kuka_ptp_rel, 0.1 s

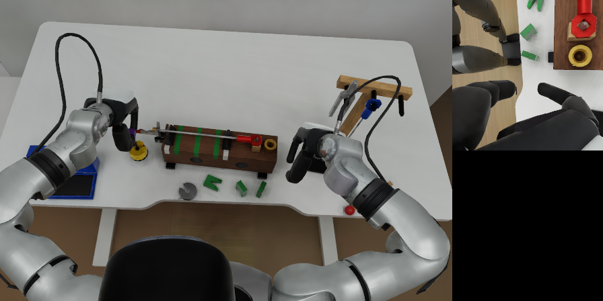R joints -36 -77 45 -19 14 50 35, 307 -216 134, -18 32 -93, 96 -14 -24, 27, tips -10 90 191, -11 133 194, -17 98 120, -37 101 116, -58 102 120. L joints -79 62 -89 3 -8 31 -29, 401 144 126, -3 -9 -100, 99 -15 -1, 14, tips -6 88 195, -5 118 198, 5 92 125, 26 97 121, 46 100 126. Camera -22 -13 868, 45 -7 -89, -5 -100 5

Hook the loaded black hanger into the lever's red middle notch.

R: GRIP(33.1)
L: PTP_REL {A1 -0.25, A2 -0.38, A3 -0.15, A4 0.08, A5 0.24, A6 0.39, A7 -0.14}
L: GRIP(0.0)
